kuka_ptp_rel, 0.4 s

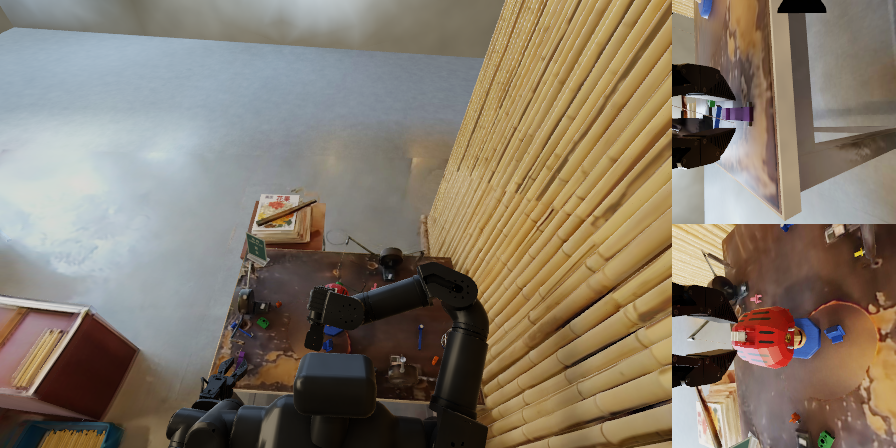R joints -113 -20 108 -125 15 31 86, 425 22 277, 54 -12 -84, 22 98 0, 36. L joints 56 23 26 -145 -147 -41 -2, 278 350 27, 75 -8 -65, 10 99 0, 36. Camera -99 -3 1261, 66 1 -75, 5 -100 2

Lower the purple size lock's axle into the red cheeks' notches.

R: GRIP(35.6)
L: PTP_REL {A1 -1.71, A2 0.53, A3 -1.21, A4 1.40, A5 -0.32, A6 -0.10, A7 -0.33}
L: GRIP(37.3)
